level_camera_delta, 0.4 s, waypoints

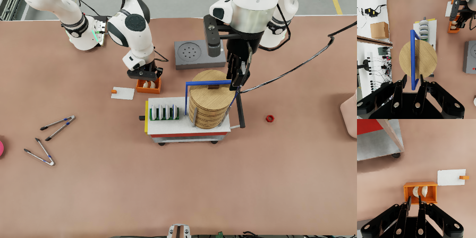R -156 850 533, 0 100 0, -99 0 12, 27. L 147 505 305, 0 97 -25, -3 25 97, 45. Camera 933, -2 94 35, 100 2 0

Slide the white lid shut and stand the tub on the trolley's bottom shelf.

R484493498500480500501 L496472513499500503501
